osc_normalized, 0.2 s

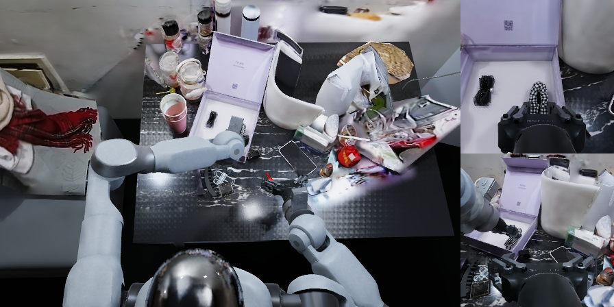R 426 -217 175, 82 12 -56, 14 -99 -2, 102. L 611 -94 35, 53 -16 -83, -30 -96 0, 32. Camera 3 -36 1371, 37 -2 -93, 0 -100 2

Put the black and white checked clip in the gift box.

[0.000, 0.000, 0.000, 0.000, 0.000, 0.000, -1.00, -0.008, 0.002, -0.014, -0.001, 0.013, 0.006, 0.12]
